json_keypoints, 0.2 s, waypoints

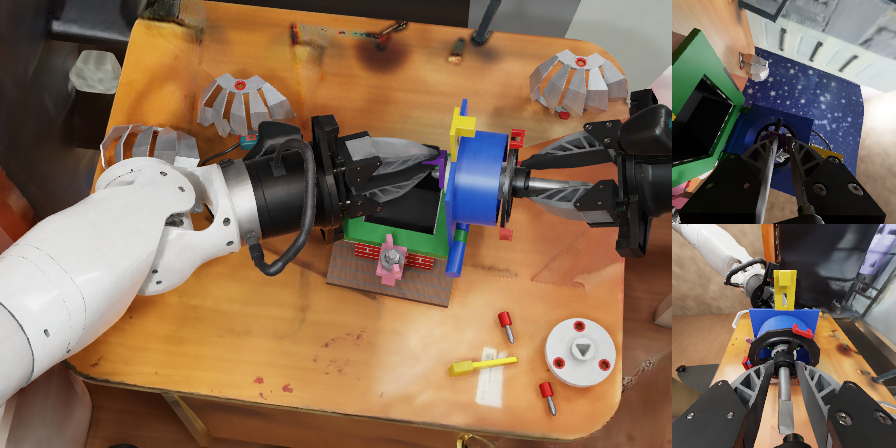R 446 -170 174, 19 83 -53, 98 -22 1, 29. L 470 -69 171, 27 -96 -3, 28 4 96, 12. Camera 95 19 924, 39 -1 -92, -2 -100 0
{"right": {"points": [423.4, -268.8, 237.2, 422.1, -164.3, 173.4, 469.5, -174.8, 173.7]}, "left": {"points": [438.2, 46.2, 175.1, 474.5, -68.7, 186.2, 465.7, -70.0, 155.9]}}

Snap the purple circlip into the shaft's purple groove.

{"right": {"points": [420.5, -285.4, 245.2, 419.0, -180.8, 181.6, 466.9, -191.6, 181.7]}, "left": {"points": [433.5, 63.2, 175.8, 470.3, -51.3, 188.5, 461.9, -53.1, 158.9]}}
